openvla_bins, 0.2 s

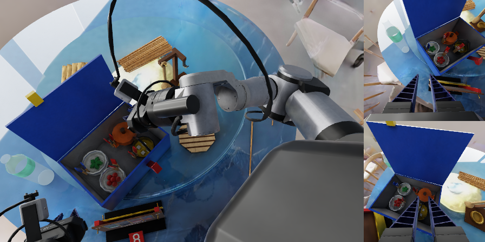R -159 -21 666, -73 3 68, 36 -83 43, 25. L -294 238 591, -23 -22 95, 94 -30 16, 32. Camera 825, 0 -46 -89

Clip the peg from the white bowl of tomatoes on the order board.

157 132 146 120 144 116 78 128 128 128 128 128 128 81
